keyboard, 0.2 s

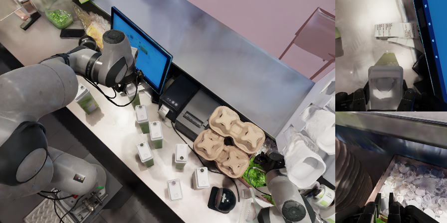R 440 1029 210, 14 74 66, 95 9 -30, 17. L -168 916 490, 0 100 1, 88 0 47, 53. Camera 1106, 0 92 38, 100 0 0

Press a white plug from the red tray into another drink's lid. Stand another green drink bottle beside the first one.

R> a4 r8 s13 x17 L> a19 r1 w9 e5 x40
